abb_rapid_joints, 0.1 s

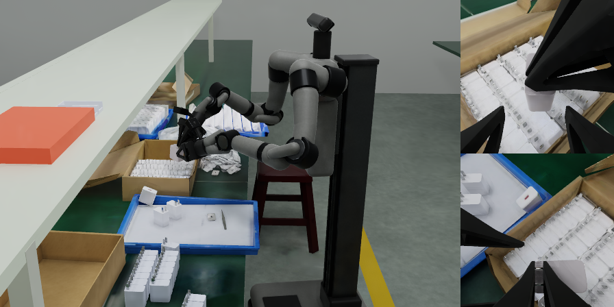R joints -2 29 -13 -140 17 74 -18, 478 -64 193, 56 48 -67, 65 -76 -1, 7. L joints -15 40 -45 -122 31 25 2, 464 -40 169, 61 -69 -40, -76 -66 -2, 54. Camera 483 1800 835, -9 -93 -34, -99 10 0
T_ROB_R: MoveAbsJ [-2.1,28.8,-13.4,-139.9,17.1,73.6,-17.9], vmax, fine, tool0;
T_ROB_R: g_MoveTo 7.1;
T_ROB_L: MoveAbsJ [-15.1,40.2,-44.8,-122.1,31.4,25.0,2.0], vmax, fine, tool0;
T_ROB_L: g_MoveTo 54.2;

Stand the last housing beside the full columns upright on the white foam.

T_ROB_R: g_MoveTo 0.0;
T_ROB_L: MoveAbsJ [-14.3,35.0,-45.2,-116.2,28.0,21.9,0.0], vmax, fine, tool0;
T_ROB_L: g_MoveTo 54.6;
